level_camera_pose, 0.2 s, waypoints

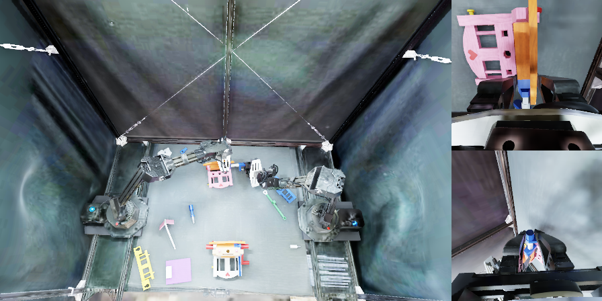R 133 1166 536, -34 59 73, 3 78 -62, 18. L 21 1144 529, -1 100 8, -9 -8 99, 27. Camera 1215, 2 88 47, 100 -2 0
R533791384466559573503578438018 L505786382499600508491492599027

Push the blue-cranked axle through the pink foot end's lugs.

R531791383465559573503578438000 L506786382499600508492492599000
